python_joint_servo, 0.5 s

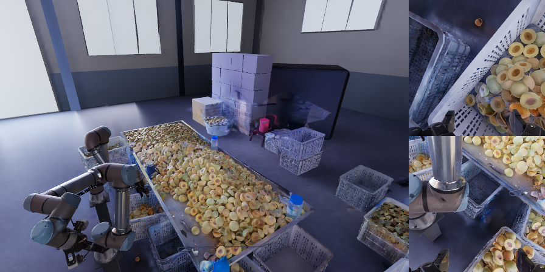R joints -42 -107 94 -49 -78 2, -8 -600 786, 45 19 -87, 65 -74 17, 87. L joints 44 -84 146 -169 -93 -76, 364 101 416, 18 -24 -95, -48 83 -30, 76. Camera 106 -1429 1685, 45 79 -41, 87 -50 0
right.servo_j([-0.726, -1.874, 1.640, -0.861, -1.356, 0.041])
right.gripper.move(0.087)
left.servo_j([0.769, -1.462, 2.555, -2.958, -1.621, -1.331])
left.gripper.move(0.076)

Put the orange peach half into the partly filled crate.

right.gripper.move(0.088)
left.servo_j([0.786, -1.771, 2.604, -2.871, -1.739, -1.252])
